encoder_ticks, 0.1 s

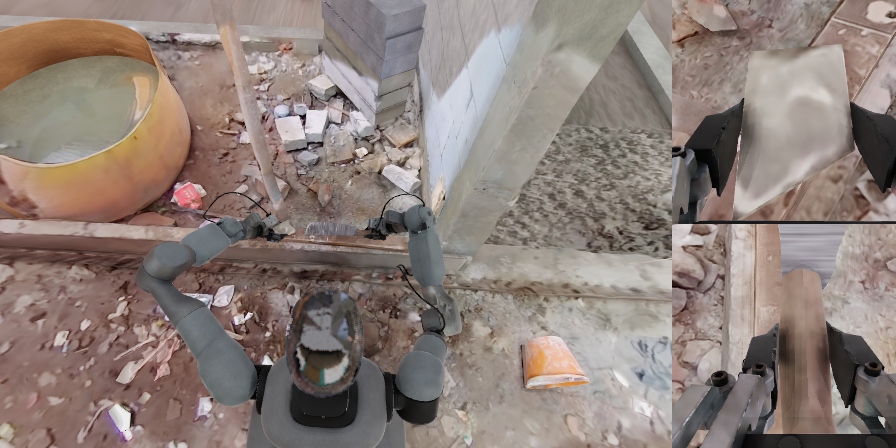R joints -13 68 6 62 -24 -7 -82, 632 -112 382, 18 58 -79, 98 -3 20, 28. L joints -42 -45 114 -73 -82 -6 23, 640 238 370, 46 -51 -73, -83 -53 -16, 62. Camera -84 -22 1681, 50 2 -86, 6 -100 1
1902,2827,2119,2757,1777,1963,1110,28,1571,1537,3349,1217,1119,1980,2313,62

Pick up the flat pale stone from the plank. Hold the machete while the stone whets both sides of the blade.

1982,2847,2060,2613,1815,1974,1078,0,1588,1535,3347,1233,1126,1957,2314,22
